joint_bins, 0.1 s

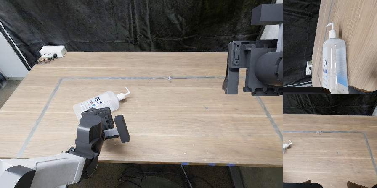R joints 13 80 106 -65 11 8, 329 -201 358, 79 -1 -61, -1 -100 1, 74. L joints -14 95 34 39 -13 72, 427 223 97, 93 0 -38, -37 -21 -90, 73. Camera 38 21 643, 69 3 -73, 2 -100 -2

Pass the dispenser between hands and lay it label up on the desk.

done
